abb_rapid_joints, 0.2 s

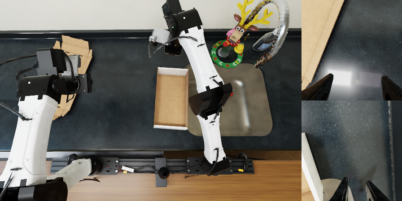R joints 19 144 155 -85 4 -61, 506 -87 147, 28 3 -96, 94 -19 27, 22. L joints 5 80 73 -58 2 4, 326 272 191, 42 0 -91, 1 -100 0, 60. Camera 90 1 780, 26 1 -96, 0 -100 -1
T_ROB_R: MoveAbsJ [19.4,143.8,154.7,-84.5,3.7,-60.8], vmax, fine, tool0;
T_ROB_R: g_MoveTo 21.6;
T_ROB_L: MoveAbsJ [5.1,79.6,72.6,-57.8,1.9,3.9], vmax, fine, tool0;
T_ROB_L: g_MoveTo 59.7;

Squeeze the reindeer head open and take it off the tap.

T_ROB_R: MoveAbsJ [18.9,140.2,149.8,-78.5,8.5,-50.3], vmax, fine, tool0;
T_ROB_R: g_MoveTo 29.4;
T_ROB_L: g_MoveTo 59.9;
